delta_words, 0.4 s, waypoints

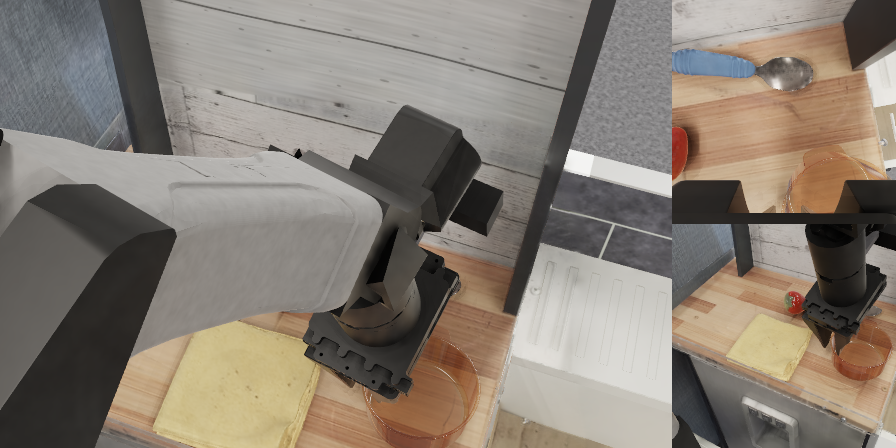R 23 573 296, 17 94 31, 86 1 -51, 22. Camera 595, 0 78 62, 100 0 0

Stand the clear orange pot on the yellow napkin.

R right 6 up 8 away 10 tipaway 1 tipright 1 close 22
